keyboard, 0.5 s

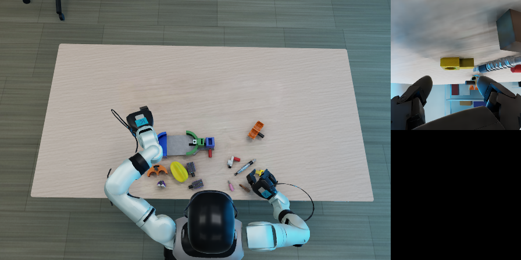R 305 1166 161, 23 64 74, -95 -2 31, 64, tips -15 43 128, -16 118 126, -47 42 56. L -166 944 298, -1 100 -1, -16 1 99, 94, tips 19 25 124, 20 136 130, 46 40 54. Camera 1200, 1 95 30, 100 -1 0

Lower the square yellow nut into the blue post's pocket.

R> a5 r13 w3 k3 e19 j4 x38 thumb 3 19 -1 index 4 -16 -2
